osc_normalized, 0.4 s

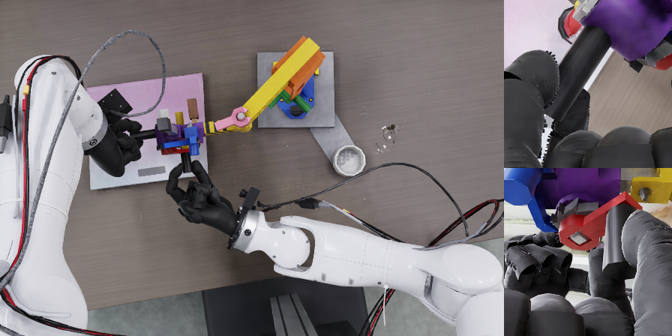R 448 163 187, 88 26 -40, -1 -83 -56, 15, tips 15 -129 192, 16 -157 188, -2 -123 118, 10 -123 107, 23 -120 99. L 517 243 209, 45 -40 -80, -87 0 -49, 13, tips -15 129 193, -17 151 191, -27 122 117, -12 121 111, 6 120 104. Camera 347 50 1167, 8 -1 -100, -16 -99 0

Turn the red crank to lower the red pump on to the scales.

[0.000, -0.001, -0.002, -0.003, 0.002, 0.003, 1.00, 0.000, 0.000, 0.000, 0.000, 0.000, 0.000, 0.000, 0.000, 0.000, 0.000, 0.000, 0.000, 0.000, 0.000, 0.000, -0.001, 0.002, -0.001, 0.000, 0.000, 0.000, 0.61, -0.015, -0.015, 0.008, 0.000, 0.000, 0.000, 0.000, 0.000, 0.000, 0.000, 0.000, 0.000, 0.000, 0.000, 0.000]
